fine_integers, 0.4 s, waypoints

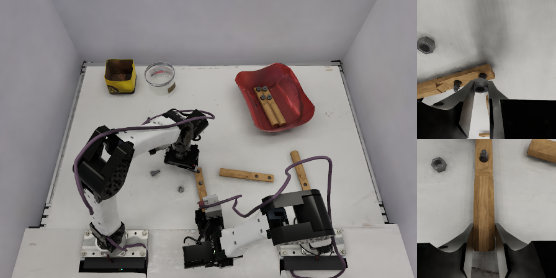R 89 20 21, 88 19 -44, 21 -98 1, 27. L 244 68 53, 0 4 -100, 97 -23 -1, 19. Camera -164 18 978, 49 0 -87, -1 -100 0
8902,1955,2104,-25654,-2877,-16012,2721,24361,6802,5301,-24379,-19293,-435,1892

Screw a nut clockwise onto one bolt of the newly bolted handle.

8904,1958,2104,-25649,-2874,-16018,0,23895,6203,5574,-24243,-19701,17,0
